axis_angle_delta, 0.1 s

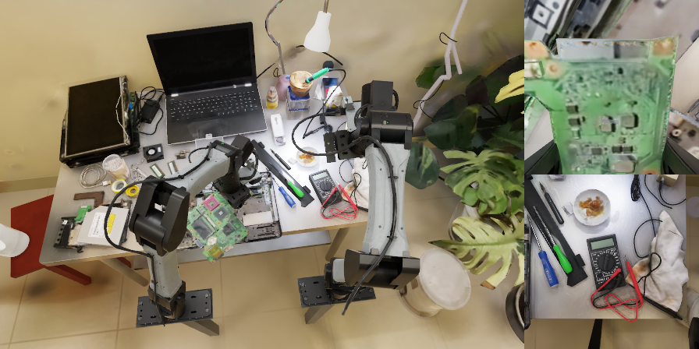R 273 -269 318, 46 0 -89, 3 -100 1, 98. L 292 42 71, -1 2 -100, -82 -57 -1, 60. Camera -165 -22 972, 51 -3 -86, -11 -99 -2

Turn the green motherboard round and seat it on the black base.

right position: 0.0 0.0 0.0
left position: 0.2 -3.5 0.5; rotation: -0.01 -0.04 -1.00 24.5; gripper: 2.0
